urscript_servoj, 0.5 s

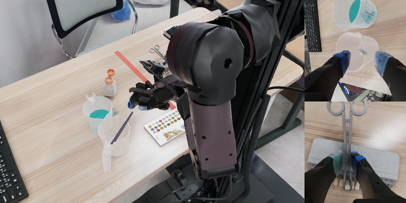R joints 34 10 -40 37 35 -3 -7, 436 -130 37, 70 14 -70, 19 -98 0, 8. L joints 15 -3 28 117 48 9 80, 219 155 142, 52 46 -72, -12 -79 -60, 32. Camera -241 428 748, 55 -39 -74, -58 -81 0
servoj([0.5981, 0.1688, -0.6950, 0.6473, 0.6083, -0.0480, -0.1135]) # right
rq_move(232) # right
servoj([0.2620, -0.0544, 0.4840, 2.0366, 0.8365, 0.1514, 1.3889]) # left
rq_move(168) # left

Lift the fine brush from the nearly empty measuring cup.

servoj([0.5981, 0.1688, -0.6943, 0.6496, 0.6083, -0.0480, -0.1135]) # right
rq_move(255) # right
servoj([0.2268, -0.0174, 0.4945, 1.9689, 0.8976, 0.1645, 1.4305]) # left
rq_move(169) # left
